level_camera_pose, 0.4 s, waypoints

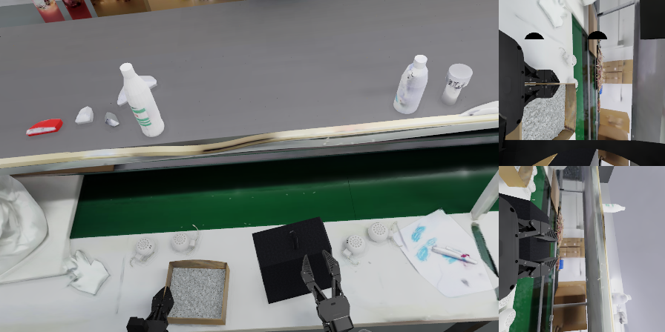R 89 1093 419, -24 -13 96, 97 1 24, 47. L -375 1241 375, 5 38 92, 100 -1 -5, 3. Camera 1335, -7 83 56, 100 9 0
R522773355476487596597501524047 L406810344505538592600499495003

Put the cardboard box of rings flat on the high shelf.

R522773355476487596597501524048 L406803344505537593600500495000
